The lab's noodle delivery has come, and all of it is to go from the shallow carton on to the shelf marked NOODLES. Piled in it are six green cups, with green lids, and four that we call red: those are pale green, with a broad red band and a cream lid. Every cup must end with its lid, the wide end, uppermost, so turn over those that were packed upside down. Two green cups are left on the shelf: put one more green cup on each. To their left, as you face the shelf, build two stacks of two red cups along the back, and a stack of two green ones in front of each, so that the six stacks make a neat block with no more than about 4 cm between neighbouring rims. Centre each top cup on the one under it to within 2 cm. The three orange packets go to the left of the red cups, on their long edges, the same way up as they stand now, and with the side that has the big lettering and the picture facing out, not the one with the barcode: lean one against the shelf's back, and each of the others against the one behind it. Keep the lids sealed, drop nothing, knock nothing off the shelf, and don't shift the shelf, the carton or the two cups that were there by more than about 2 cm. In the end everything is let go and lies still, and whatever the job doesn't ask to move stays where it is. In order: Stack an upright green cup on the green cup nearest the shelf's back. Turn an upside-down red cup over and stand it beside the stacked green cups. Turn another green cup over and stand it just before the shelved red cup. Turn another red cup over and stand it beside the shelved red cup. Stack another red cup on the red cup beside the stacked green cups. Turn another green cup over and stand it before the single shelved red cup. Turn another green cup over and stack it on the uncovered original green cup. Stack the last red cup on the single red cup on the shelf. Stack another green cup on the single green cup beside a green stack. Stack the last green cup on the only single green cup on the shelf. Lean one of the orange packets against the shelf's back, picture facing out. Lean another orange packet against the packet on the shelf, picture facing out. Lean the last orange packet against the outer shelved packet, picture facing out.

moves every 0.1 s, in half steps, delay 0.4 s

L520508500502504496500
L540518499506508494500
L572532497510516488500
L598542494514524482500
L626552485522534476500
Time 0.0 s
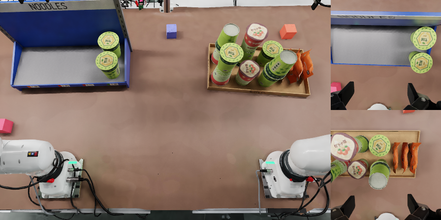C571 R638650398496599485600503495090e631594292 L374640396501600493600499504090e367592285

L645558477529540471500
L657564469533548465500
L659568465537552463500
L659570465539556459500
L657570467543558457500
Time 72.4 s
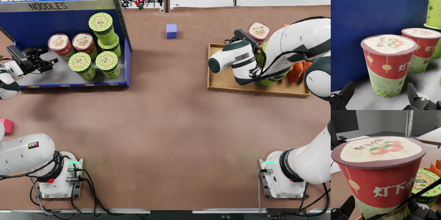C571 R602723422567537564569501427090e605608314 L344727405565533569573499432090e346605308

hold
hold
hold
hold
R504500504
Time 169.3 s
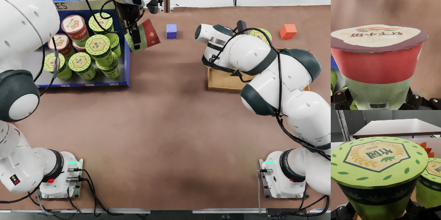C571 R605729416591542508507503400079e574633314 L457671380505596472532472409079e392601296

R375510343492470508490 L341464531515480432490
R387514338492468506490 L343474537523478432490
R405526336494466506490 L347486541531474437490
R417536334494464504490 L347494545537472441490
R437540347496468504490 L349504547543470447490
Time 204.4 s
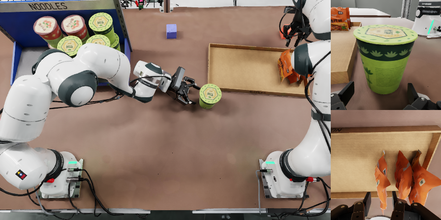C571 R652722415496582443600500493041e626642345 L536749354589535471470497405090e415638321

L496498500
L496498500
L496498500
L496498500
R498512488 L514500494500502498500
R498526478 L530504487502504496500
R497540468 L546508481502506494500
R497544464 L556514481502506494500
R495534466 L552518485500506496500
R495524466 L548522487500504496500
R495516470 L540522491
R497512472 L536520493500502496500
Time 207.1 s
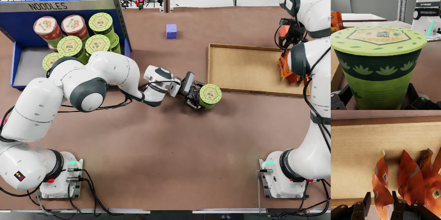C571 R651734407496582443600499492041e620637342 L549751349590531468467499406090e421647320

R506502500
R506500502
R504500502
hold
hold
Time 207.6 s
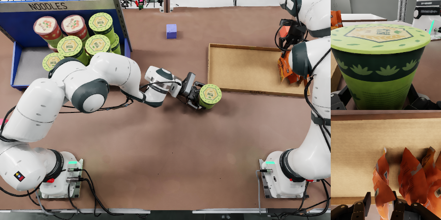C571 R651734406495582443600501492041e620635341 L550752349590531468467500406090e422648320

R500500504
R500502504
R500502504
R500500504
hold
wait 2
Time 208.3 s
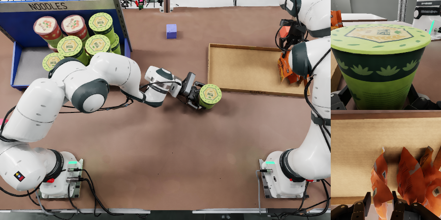C571 R651734405496582443600500493041e620635341 L550752349590531468467499406090e422648320

hold
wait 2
L498498498500502500460
L498500498500502500460
L498500498500502500460
L498502496500502500460
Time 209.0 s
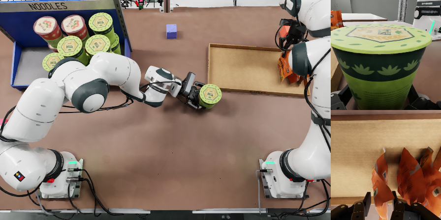C571 R651733406496582443600500493041e620635341 L550752349590531468467499406090e422648320

L498484496500502500460
L498466496500502500460
L498438498
L496414496
L490384494
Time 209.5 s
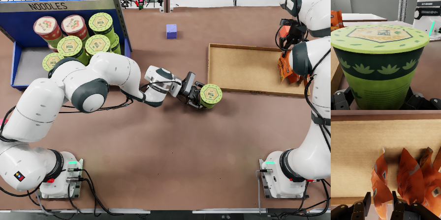C571 R651734406496582443600500493041e620636341 L550752349590531468467499406079e421648320

L484362492
L478338492
L474324489
L470316487502504504490
L468316485502504504490
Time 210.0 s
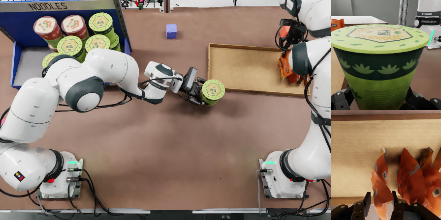C571 R651734406496582443600500493041e620636341 L551740350590530469467499405079e419641318

L462320487502504504490
L458324489502506504490
L442336493502506504490
L428346497502506502490
L400364502502504502490
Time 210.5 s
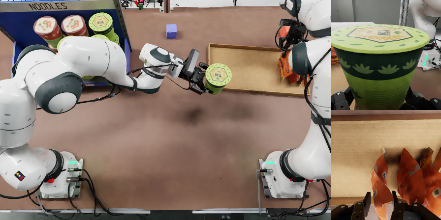C571 R651734406496582443600500493041e620636341 L549706351591529469468499405079e411621310

L378380505502504504490
L352400509502502504490
L336412511502498504490
L322432510502492504490
L316446510502488504490
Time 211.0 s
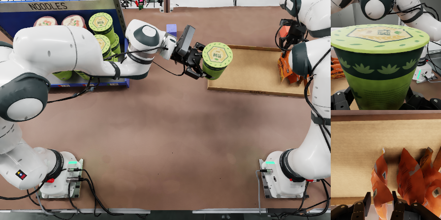C571 R651734406496582443600500493041e620636341 L539674353591529469468499405079e399605299

L312462506502484504490
L312472506500482504490
L312480506502482504490
L312486508502482504490
L314488510502480502490
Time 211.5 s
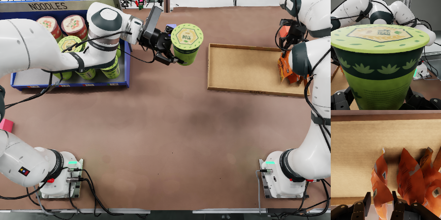C571 R651734406496582443600500493041e620636341 L513660358592529474473499404079e384595287

L316490512502478502490
L318490512504478502490
L320490512504478502490
L320486512504476500490e474508413
L322486514504476500490e482510420
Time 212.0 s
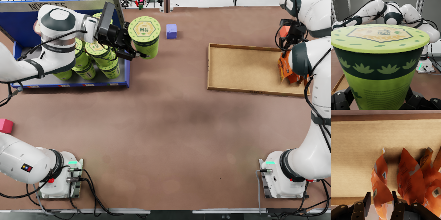C571 R651734406496582443600500493041e620636341 L477658364595530488488498401079e369590270

L320486516504476502490
L322488518504476502490
L322488520504476502490
L324490520504476502490
L323494522504476502490
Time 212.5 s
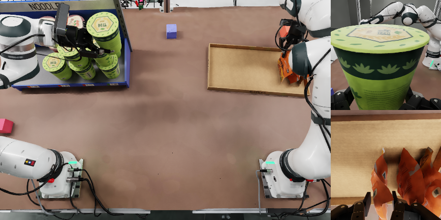C571 R651734406496582443600500493041e620636341 L439658370595530508509497400079e362590254

L323498524504476502490
L325508526504478504490
L325516526504478504490
L331532531504480504490
L335548535504482506490
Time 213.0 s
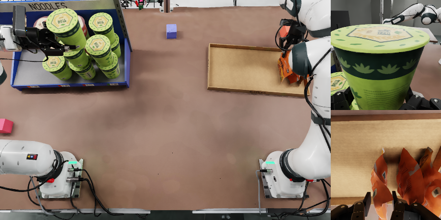C571 R651734406496582443600500493041e620636341 L404658375592530526529497404079e360591247

L359568537504488506490
L381582538502492508490
L413606534500494508490
L435622531500494508490
L455622529502492506490
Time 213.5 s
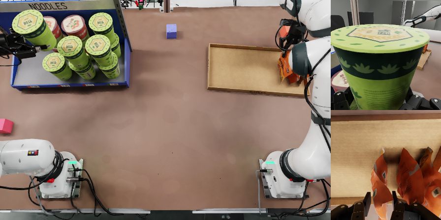C571 R651734406496582443600500493041e620636341 L375662377586528543545497411079e359591247

L463616531504490504490
L473604529506490504490
L479592528506492504490
L483574528506494504490
L487560528506494504490
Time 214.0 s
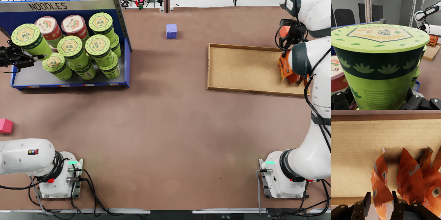C571 R651734406496582443600500493041e620636341 L359683380582531549553496415079e356590264

L491546528506496504490
L495538528506498504490
L499532528506500504490
L501528528506502504490
L499520528506502504490
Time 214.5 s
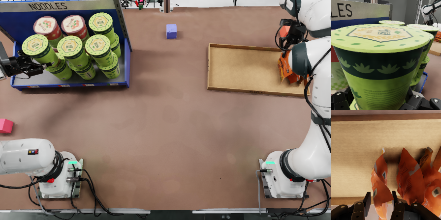C571 R651734406496582443600500493041e620636341 L358699381579531553557496418079e354591277

L497510526506502504490
L495504526508502504490
L495502526508502504490
L495502526506502504490
L495502526506502504490
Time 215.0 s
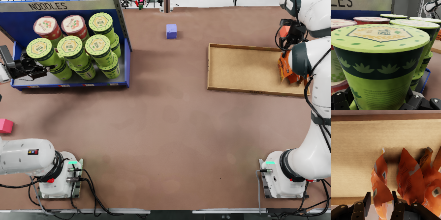C571 R651734406496582443600500493041e620636341 L358705382578531554558496418079e354592282

L498502522506502502490
L498502516
L498502510
hold
hold
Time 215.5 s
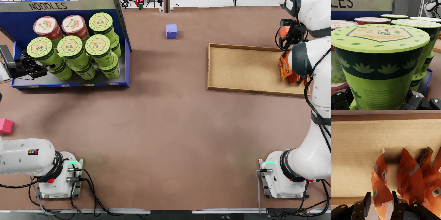C571 R651734406496582443600500493041e620636341 L358705383578531554558497418079e354593283

hold
L500500496
L500500496
L500500496
L500500496
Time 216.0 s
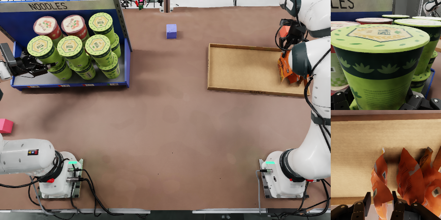C571 R651734406496582443600500493041e620636341 L358705386579530554557499418079e354594287

L500500496
L500500496
L500500496
L500500496498498500514
L500500496498498500511
L500500496498498502511
L498500496500500502507
L492496488500496500500
L486494480500494498500
L475492471500488496500
L463488465500484494500
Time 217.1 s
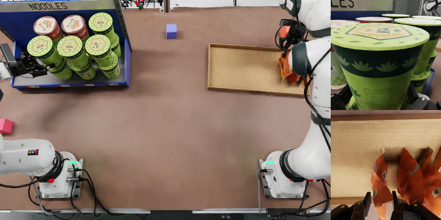C571 R651734406496582443600500493041e620636341 L358706385578531554557499418090e353594286

L451476463502480494500
L443464463506478492500
L445456465508478494500
L449452467510480494500
L468462477508486496500
